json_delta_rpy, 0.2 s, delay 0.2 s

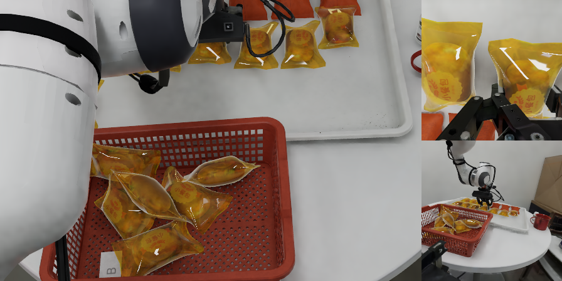R 801 69 24, 27 4 -96, -15 99 -1, 49. Camera -97 -209 855, 61 21 -76, 19 -97 -12

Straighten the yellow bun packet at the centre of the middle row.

{"arm": {"position": {"x": 0.6, "y": 0.1, "z": 6.3}, "rotation": {"roll": -0.1, "pitch": -0.4, "yaw": 0.2}, "grip": 0.10}}
